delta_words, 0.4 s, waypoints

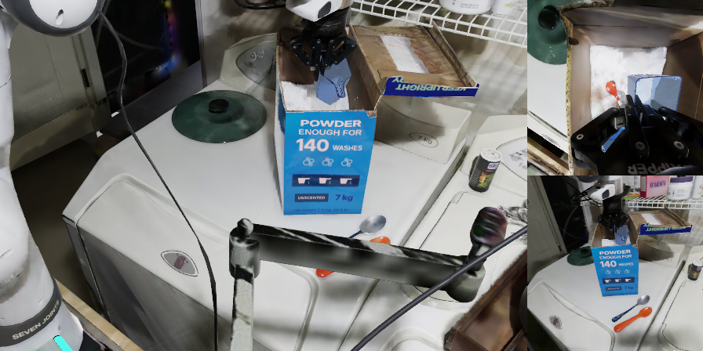R 113 490 907, -2 99 17, 100 1 7, 2. Camera 706, 0 64 77, 100 0 0

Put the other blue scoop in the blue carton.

R left 4 down 46 tipaway 1 ccw 1 close 2
